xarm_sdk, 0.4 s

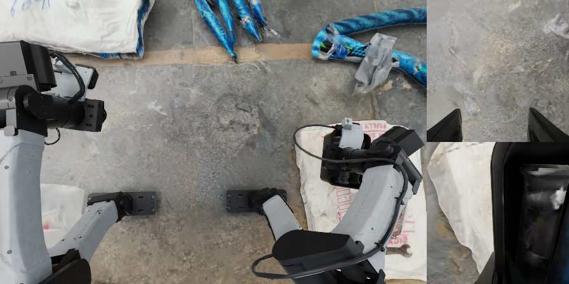R 147 -408 102, 9 -14 -99, -16 -98 12, 5. L 250 242 171, 17 -3 -98, -14 -99 0, 52. Camera 150 7 714, 6 -11 -99, 0 -99 11
right.set_servo_cartesian([146.7, -408.1, 102.0, 172.8, -6.1, -8.3])
right.set_gripper_position(40)
left.set_servo_cartesian([250.4, 241.9, 170.8, 180.0, -10.1, -8.1])
left.set_gripper_position(454)

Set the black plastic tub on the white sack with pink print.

right.set_servo_cartesian([129.2, -449.2, 81.3, 172.3, -9.2, -5.3])
right.set_gripper_position(0)
left.set_servo_cartesian([250.4, 241.8, 170.9, 180.0, -10.1, -8.1])
left.set_gripper_position(461)
